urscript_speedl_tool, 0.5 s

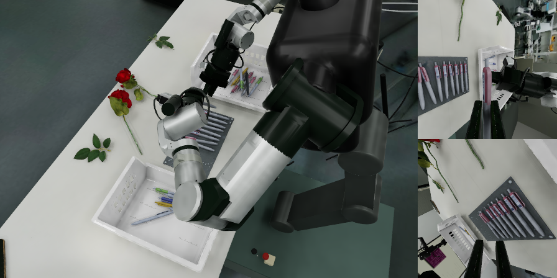R 0 869 785, -42 80 -44, 78 56 27, 16. L -41 772 658, 11 58 81, 23 -81 55, 10. Camera 1007, 0 84 55, 100 0 0

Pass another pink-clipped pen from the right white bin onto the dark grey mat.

speedl(in_tool([0.222, 0.266, -0.028, -0.61, 0.56, 1.57]), a=5) # right
rq_move(212) # right
speedl(in_tool([0.000, 0.000, 0.000, 0.00, 0.00, 0.00]), a=5) # left
rq_move(255) # left
